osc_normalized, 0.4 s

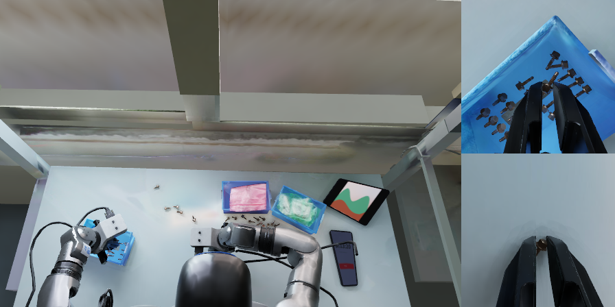R 210 35 13, -3 41 -91, 100 -1 -4, 9. L 214 301 41, 16 -29 -95, -83 -55 3, 9. Camera 1 -7 1031, 45 -1 -89, 1 -100 2

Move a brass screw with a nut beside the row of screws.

[0.001, 0.003, -0.008, 0.003, -0.003, 0.009, 1.00, -0.002, 0.008, -0.043, -0.003, -0.003, 0.026, 1.00]
